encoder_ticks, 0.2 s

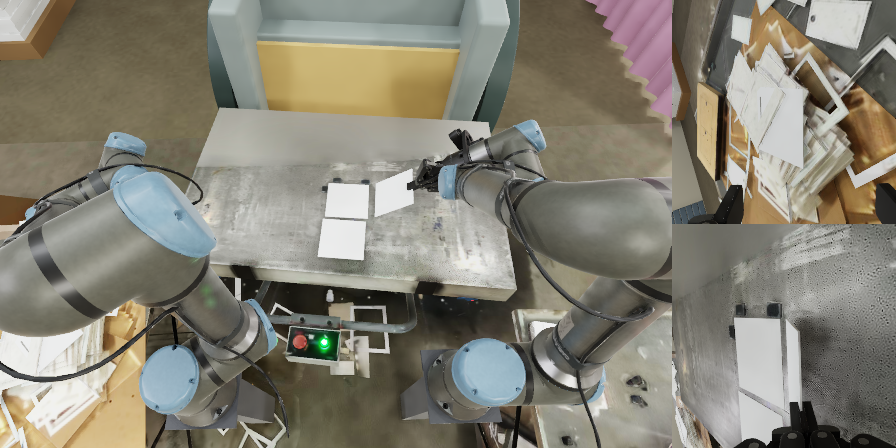R joints -90 -103 -123 -42 141 8, 479 -226 142, 5 76 -64, -11 -63 -76, 2. L joints -55 -93 -123 -73 138 -24, 271 574 167, -59 49 -64, 49 -42 -76, 88. Camera -105 -29 972, 50 1 -87, -2 -100 -2
1023,873,653,1574,3653,2143,2,1428,987,654,1215,3618,1778,88

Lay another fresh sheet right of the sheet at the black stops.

1020,861,647,1590,3653,2138,18,1428,987,654,1215,3618,1778,88
